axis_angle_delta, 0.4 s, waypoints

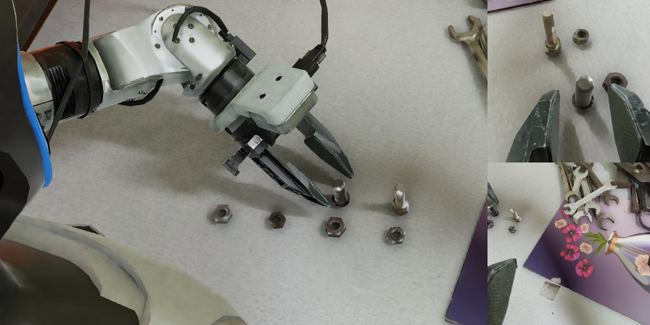R 164 -273 193, 74 34 -58, 41 -91 -2, 82. L 260 -39 24, -25 -82 -52, -95 31 -1, 27. Camera -64 -220 701, 40 33 -85, 38 -91 -17

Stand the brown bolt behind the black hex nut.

right position: 0.0 0.0 0.0
left position: 0.9 2.0 3.2; rotation: 0.77 0.44 0.46 6.5; gripper: 2.8
